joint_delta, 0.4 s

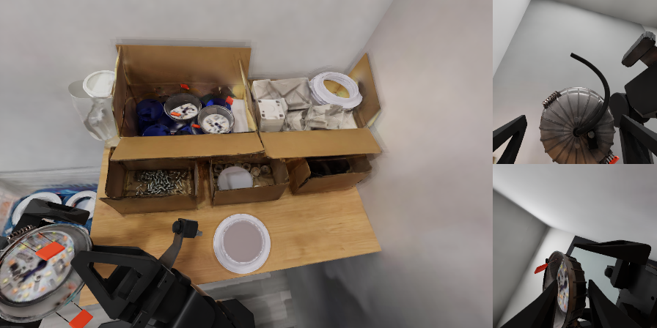R joints 3 14 32 -119 -109 20 18, 292 -1 201, 44 65 62, 40 47 -79, 31. L joints 36 -32 -62 98 43 -50 59, 289 37 224, -16 -52 84, -97 24 -3, 98. Camera 237 -144 503, 47 -19 -86, -14 -98 14

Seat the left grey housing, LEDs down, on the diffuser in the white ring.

R500500500500500500500469 L505501492506499497497501
